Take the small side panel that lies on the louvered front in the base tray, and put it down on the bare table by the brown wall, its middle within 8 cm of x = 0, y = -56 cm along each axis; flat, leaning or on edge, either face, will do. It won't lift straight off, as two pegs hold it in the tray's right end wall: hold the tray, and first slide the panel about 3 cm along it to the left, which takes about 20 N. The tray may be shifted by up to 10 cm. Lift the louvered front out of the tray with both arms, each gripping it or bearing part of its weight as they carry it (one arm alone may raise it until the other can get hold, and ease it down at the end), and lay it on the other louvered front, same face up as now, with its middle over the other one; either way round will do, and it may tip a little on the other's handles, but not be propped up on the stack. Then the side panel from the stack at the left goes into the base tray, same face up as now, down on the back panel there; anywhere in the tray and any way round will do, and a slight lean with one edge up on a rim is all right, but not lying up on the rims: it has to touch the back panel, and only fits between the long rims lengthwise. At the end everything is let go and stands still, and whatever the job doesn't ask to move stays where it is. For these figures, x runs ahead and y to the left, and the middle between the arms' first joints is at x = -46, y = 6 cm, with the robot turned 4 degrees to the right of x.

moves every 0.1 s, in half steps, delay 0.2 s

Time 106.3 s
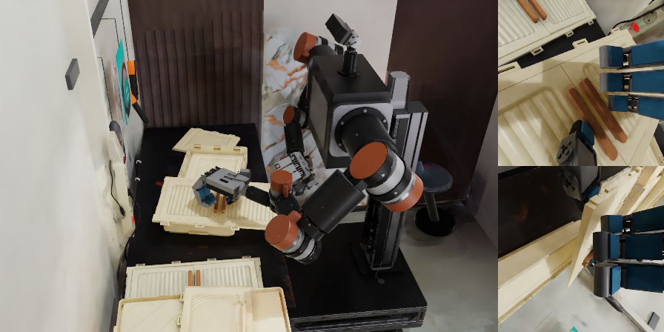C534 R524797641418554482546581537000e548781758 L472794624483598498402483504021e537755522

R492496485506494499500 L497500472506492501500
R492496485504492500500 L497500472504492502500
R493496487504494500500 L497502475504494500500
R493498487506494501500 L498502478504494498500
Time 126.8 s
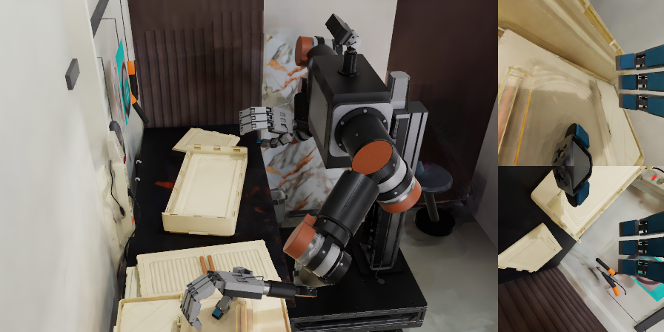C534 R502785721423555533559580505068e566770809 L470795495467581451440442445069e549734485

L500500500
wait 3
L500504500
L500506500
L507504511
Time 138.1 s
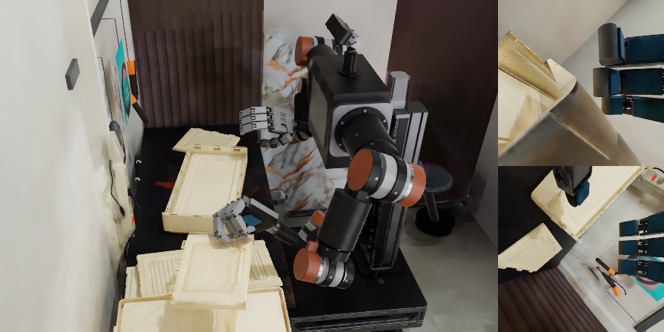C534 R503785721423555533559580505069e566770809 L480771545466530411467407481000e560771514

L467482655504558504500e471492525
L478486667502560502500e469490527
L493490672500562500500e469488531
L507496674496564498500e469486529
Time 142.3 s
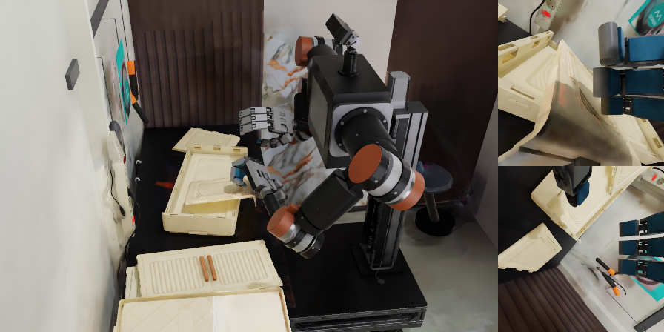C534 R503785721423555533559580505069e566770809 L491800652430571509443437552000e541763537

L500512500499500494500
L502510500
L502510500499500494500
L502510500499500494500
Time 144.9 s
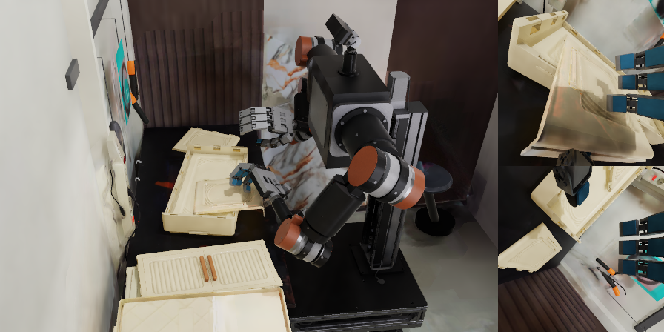C534 R503785721423555533559580505069e566770809 L502808649439579507435445553061e548768534

L510502499500500500508
L510502499500500500508
L510502499498500498508
L508502497498500498507
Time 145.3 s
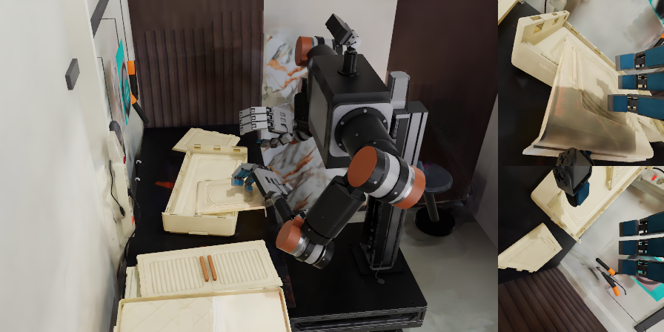C534 R503785721423555533559580505069e566770809 L503808649439579507435445553062e549769533

L506502497500500498507
L506502499500500500507
L506500501
L506500499
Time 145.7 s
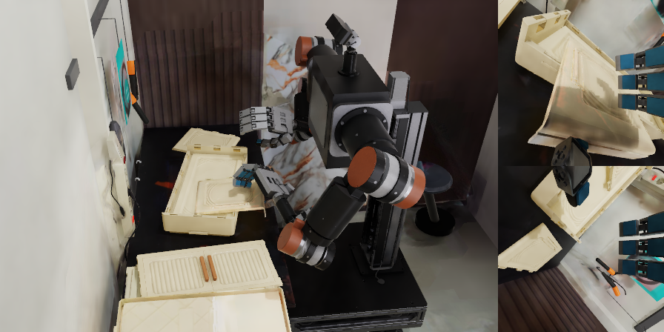C534 R503785721423555533559580505069e566770809 L505808649440580506434446553070e550770532

L506500499
L506500499
L506500499
L504500498
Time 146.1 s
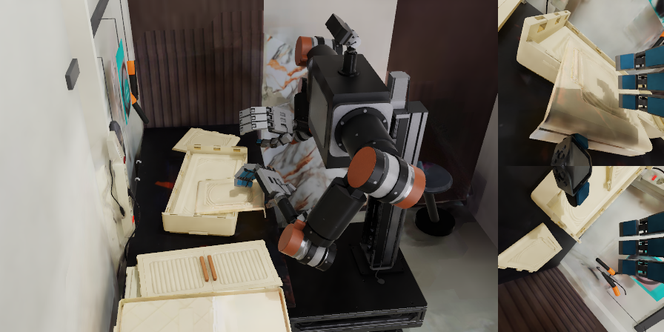C534 R503785721423555533559580505069e566770809 L506808649440579506435446553070e550770531

L504500500
L504500500
L506500499
L506502499
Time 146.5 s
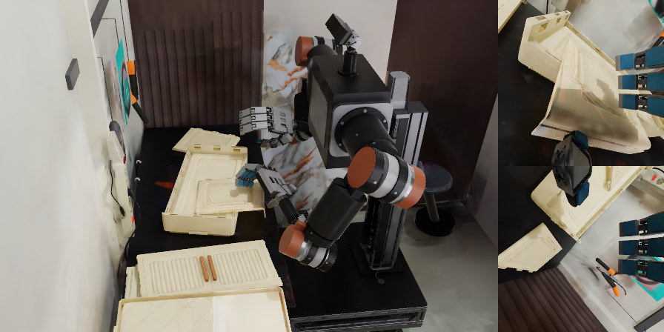C534 R503785721423555533559580505069e566770809 L507808649440579506435446553070e551770531

hold
hold
hold
hold
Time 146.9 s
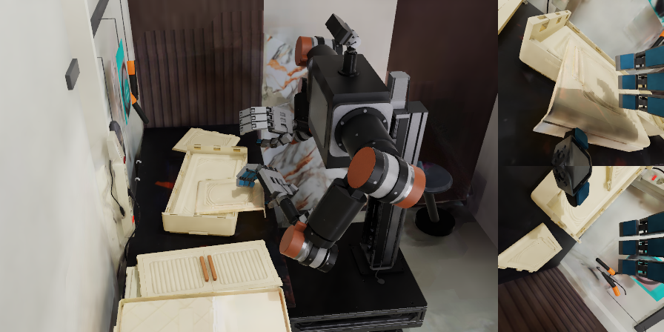C534 R503785721423555533559580505069e566770809 L508808648440580506434446553070e551771531

hold
L505498511
L510496521
L511496525
L511496525
L509492525497500488500
L505488525493500475500
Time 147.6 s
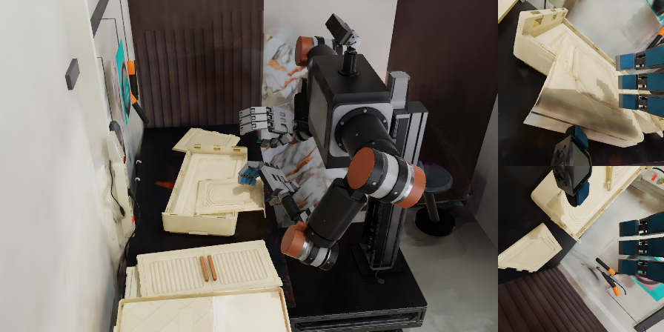C534 R503785721423555533559580505069e566770809 L509808653440579506435446553070e553772534

L502488514496500481500
L489490507498500480500
L477492504493500473500
L484488502498498482500
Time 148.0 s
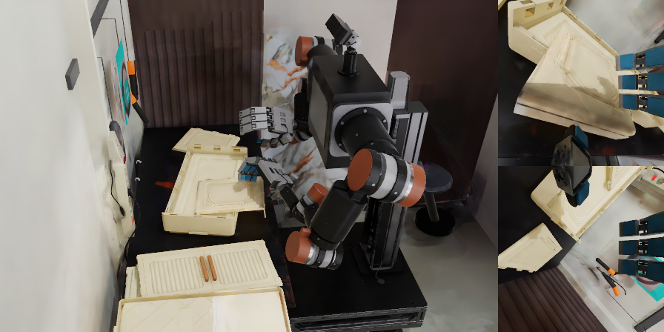C534 R503785721423555533559580505069e566770809 L510807657452588501428460556071e554773536

L478494500497500494500e462472500
L474498501
L472500501
L474500501
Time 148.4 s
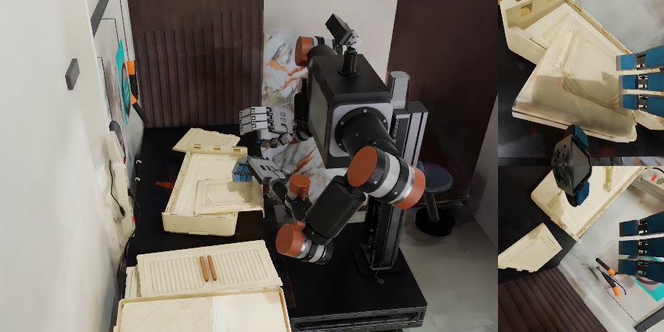C534 R503785721423555533559580505069e566770809 L506805657460592500424467556071e548769536

L484500500
L486500500
L482500500
L480500500
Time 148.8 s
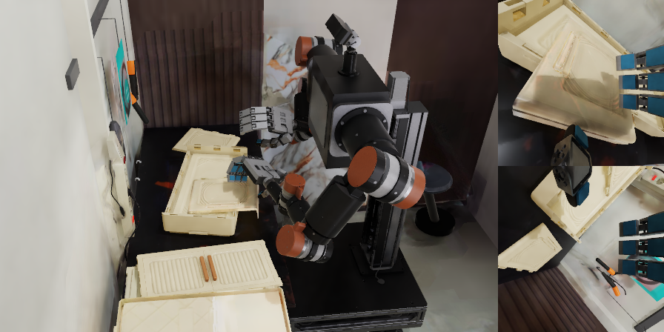C534 R503785721423555533559580505069e566770809 L501805657460592500424467556071e548769537

L482500500
L484500500
L486500500
L490500501
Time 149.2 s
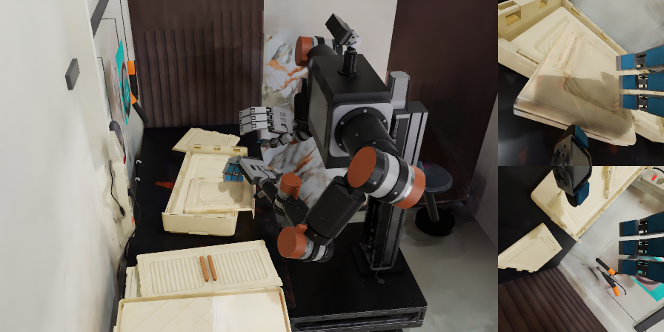C534 R503785721423555533559580505069e566770809 L497805657460592500424467556071e549770539

L490500501
L490500501
L490500501
L492500501
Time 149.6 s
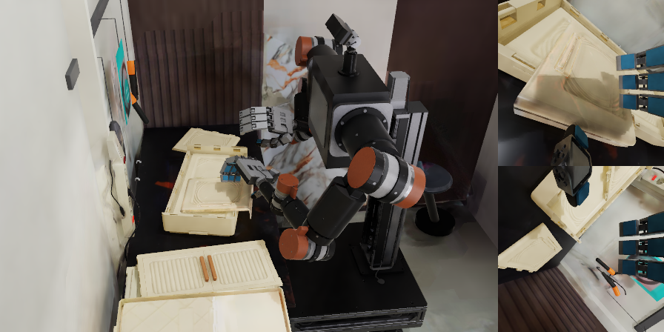C534 R503785721423555533559580505069e566770809 L495805657460592500424467556071e550771540

L492500499
L492500499e513510509
L494500501e513508509
L496500502
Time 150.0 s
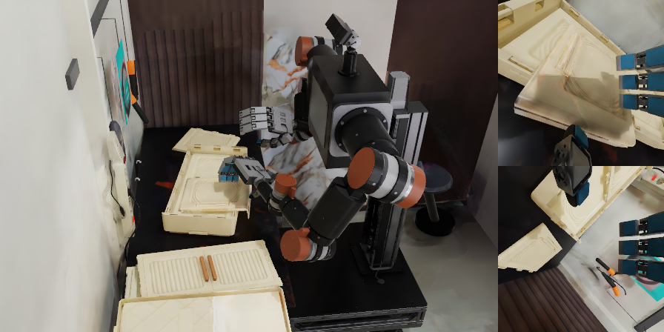C534 R503785721423555533559580505069e566770809 L493805657460592500424467556071e551772541

L496500500
L494500499
L494500501
L496500502
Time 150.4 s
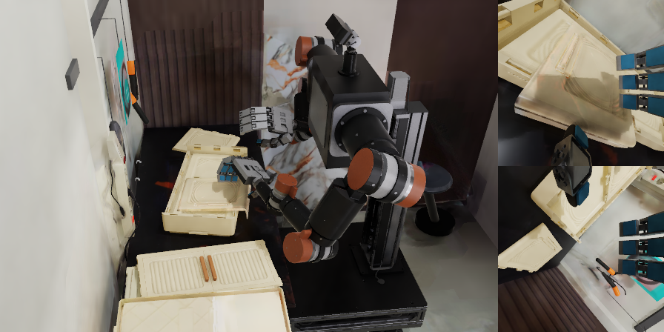C534 R503785721423555533559580505069e566770809 L492805657460592500424467556071e553773543

L496500500
L496500500
L496500500
L496500502
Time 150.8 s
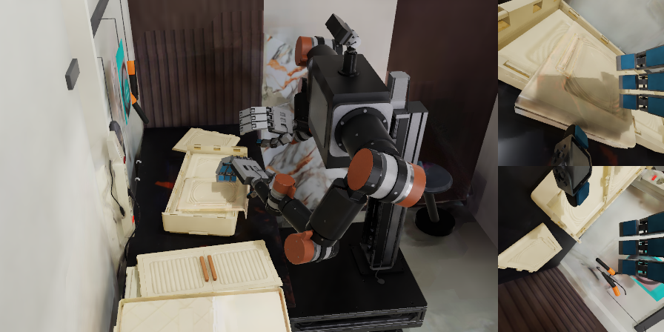C534 R503785721423555533559580505069e566770809 L491805657460592500424467556072e553773544

L496500502
L496500500
L496500500
hold
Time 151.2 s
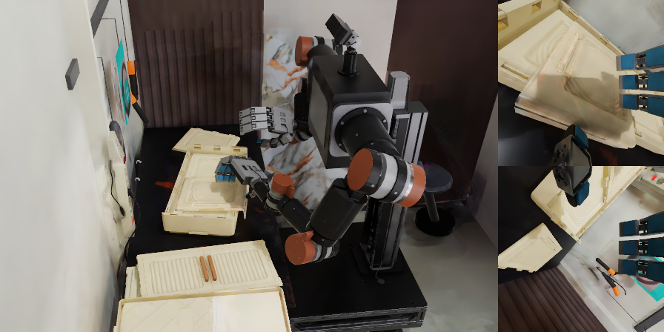C534 R503785721423555533559580505069e566770809 L490805657460592500424467556072e554773545

hold
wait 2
L510454499
L518410498
L508442485495502508500e394386460
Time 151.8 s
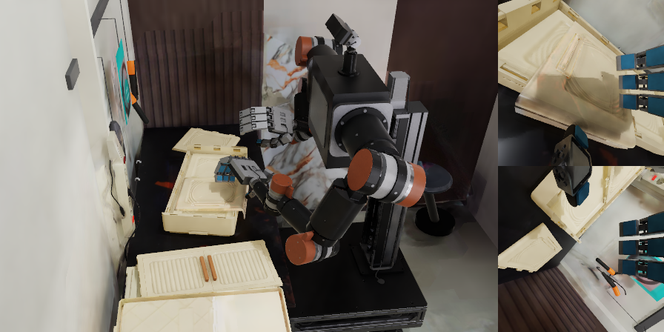C534 R503785721423555533559580505069e566770809 L491801659462593502423467554072e549768543

L497486490495502506500
hold
hold
hold
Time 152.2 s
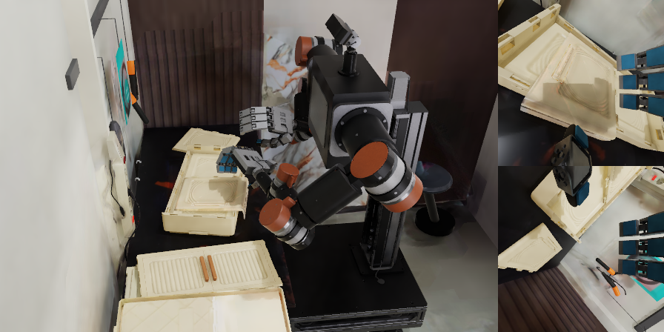C534 R503785721423555533559580505069e566770809 L492794657460592500424467556072e533753537

hold
L499502494498498502500e498496498
L492506477495496510500e493490487
L487510452494494517500e491482473
L487508432493494523500e488474459
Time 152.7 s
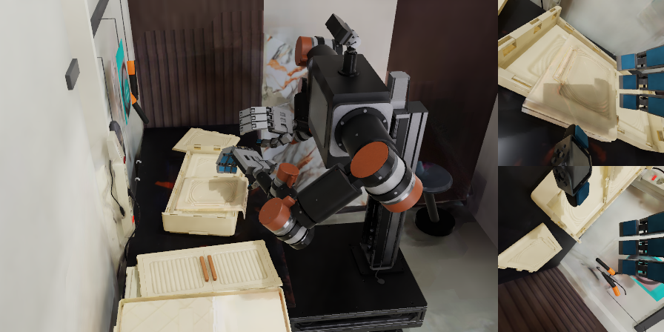C534 R503785721423555533559580505069e566770809 L491795655457590498424465555072e532752535

L490498421495496528500e487468450
L497488413499498530500e486460446
L507478412501500530500e488456446
L519470416505504527500e489454449
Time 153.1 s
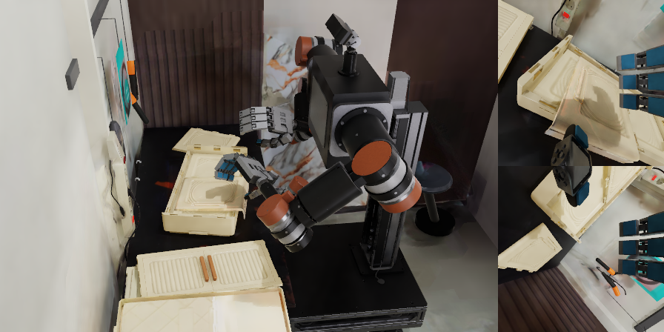C534 R503785721423555533559580505069e566770809 L489794638440580494430452553072e530746526

L528466425508506519500e493456453
L533468435508506515500e494460459
L527474451507506509500e497470470
L517486470504504504500e498480482
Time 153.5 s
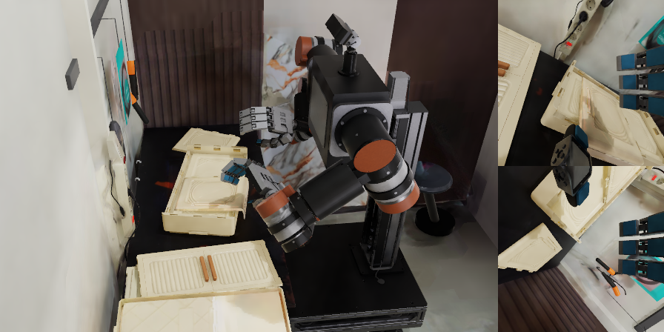C534 R503785721423555533559580505069e566770809 L495786622428569501441438552072e528738517

L505494487e499492492
hold
hold
hold
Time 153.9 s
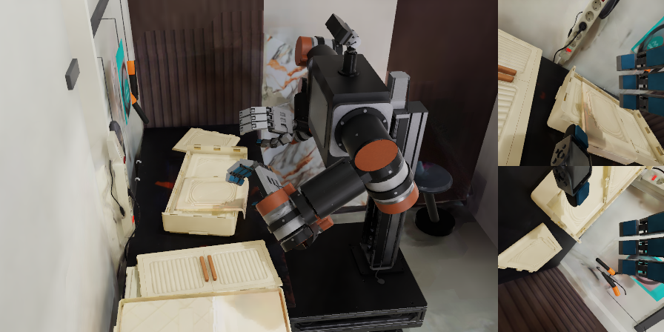C534 R503785721423555533559580505069e566770809 L497785619427568503443436552072e528735514

hold
hold
hold
hold
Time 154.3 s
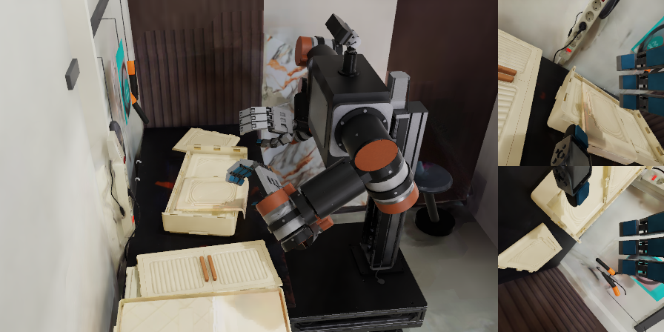C534 R503785721423555533559580505069e566770809 L497785619427568503443436552072e528735513

hold
hold
hold
hold
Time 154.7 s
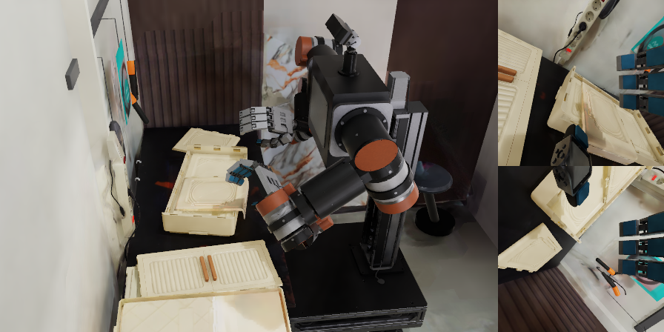C534 R503785721423555533559580505069e566770809 L497785619427568503443436552072e528734513

hold
hold
hold
hold
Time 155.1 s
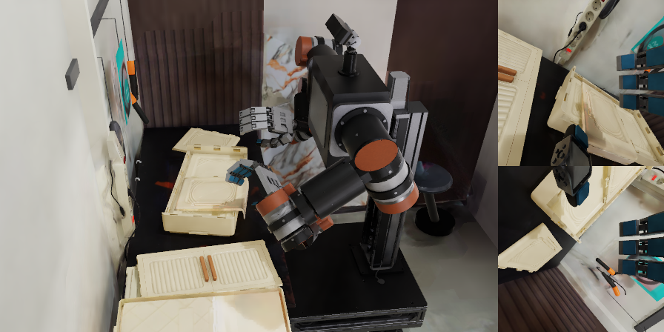C534 R503785721423555533559580505069e566770809 L497785619427568503443436552072e528734513

done
